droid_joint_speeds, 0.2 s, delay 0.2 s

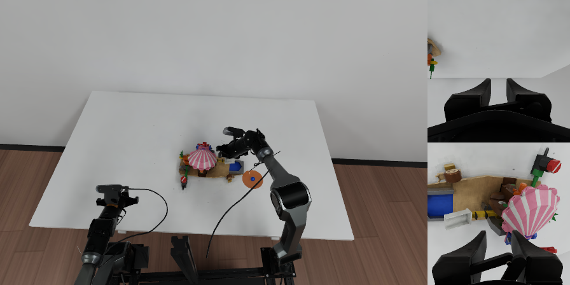R joints 18 105 -83 28 54 2, 393 -87 169, 23 44 -87, -13 90 42, 31. L joints -2 34 -15 6 21 -6, 216 314 175, 80 7 -59, -7 100 2, 20. Camera -156 -22 1053, 57 -2 -82, 1 -100 3

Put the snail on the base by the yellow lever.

[-0.23, 0.24, 0.07, 0.14, 0.27, 1.35, 0.68, 0.00, 0.00, 0.00, 0.00, 0.00, 0.00, 0.79]
